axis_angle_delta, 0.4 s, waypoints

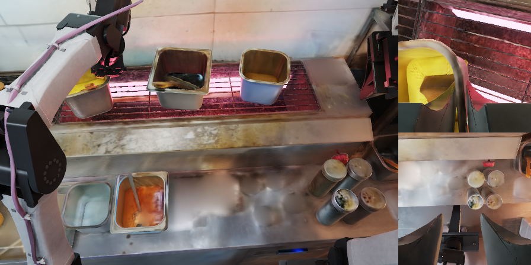R 274 -331 466, 51 -1 -86, 0 -100 1, 46. L 483 239 340, 60 36 -71, 28 -93 -24, 10. Camera -63 19 850, 56 -3 -83, -5 -100 0

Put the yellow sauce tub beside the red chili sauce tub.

right position: 0.0 0.0 0.0; gripper: 4.6
left position: -17.0 -5.4 1.2; rotation: 0.02 -0.11 -0.99 6.4; gripper: 0.0
